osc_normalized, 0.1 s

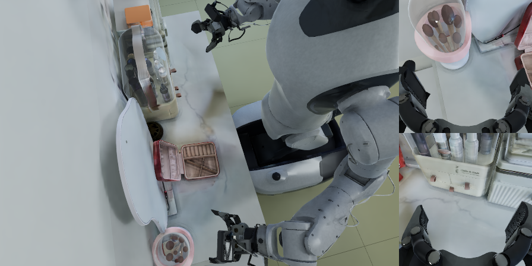R 248 -345 188, 93 24 -28, 25 -97 -2, 121. L 383 374 210, 84 -24 -49, -28 -96 -1, 121. Camera 401 309 961, -8 -32 -94, -97 24 0

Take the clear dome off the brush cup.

[0.000, 0.000, 0.000, 0.000, 0.000, 0.000, -1.00, 0.072, 0.066, -0.010, -0.025, -0.061, -0.010, -1.00]
